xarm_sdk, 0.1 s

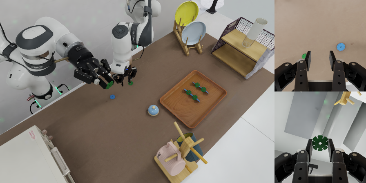R 546 -225 483, 98 10 -17, -16 92 -36, 32. L 372 -36 140, 2 -2 -100, -25 -97 1, 42. Camera 877 -376 957, -42 36 -83, 65 76 -1
right.set_servo_cartesian([545.5, -224.9, 483.3, -115.4, 66.7, -107.6])
right.set_gripper_position(309)
left.set_servo_cartesian([372.0, -35.5, 140.0, 179.5, -1.6, -14.6])
left.set_gripper_position(408)

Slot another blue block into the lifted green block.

right.set_servo_cartesian([552.5, -231.5, 513.2, -101.2, 60.8, -92.6])
right.set_gripper_position(2)
left.set_servo_cartesian([352.1, -70.9, 122.3, 182.1, -1.7, -18.1])
left.set_gripper_position(402)
